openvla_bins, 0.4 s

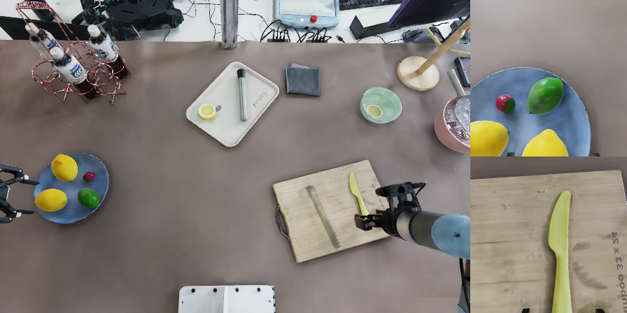R 397 177 773, -6 10 99, 98 -19 8, 65. L -543 111 698, 45 27 85, 8 94 -34, 75. Camera 816, 1 -35 -94

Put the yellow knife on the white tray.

128 128 128 128 128 128 71 128 128 128 128 128 128 220
